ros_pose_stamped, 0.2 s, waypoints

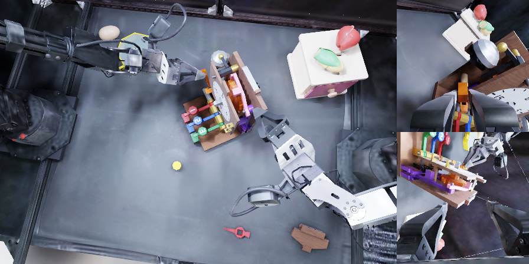R 24 -122 228, 69 55 -48, 18 51 84, 67. L 163 23 120, 17 -92 -36, -60 -39 70, 11. Camera -128 -18 718, 23 4 -97, 13 -99 -1
right_pose: {position: {x: 0.0237, y: -0.1222, z: 0.2284}, orientation: {x: 0.258, y: 0.820, z: 0.423, w: 0.285}}
right_gripper: {position: 0.0666}
left_pose: {position: {x: 0.1628, y: 0.0230, z: 0.1201}, orientation: {x: 0.794, y: -0.217, z: 0.249, w: 0.510}}
left_gripper: {position: 0.0109}

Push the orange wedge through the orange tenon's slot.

right_pose: {position: {x: 0.0238, y: -0.1223, z: 0.2285}, orientation: {x: 0.259, y: 0.820, z: 0.423, w: 0.285}}
right_gripper: {position: 0.0674}
left_pose: {position: {x: 0.1612, y: 0.0239, z: 0.1177}, orientation: {x: 0.796, y: -0.220, z: 0.245, w: 0.508}}
left_gripper: {position: 0.0000}
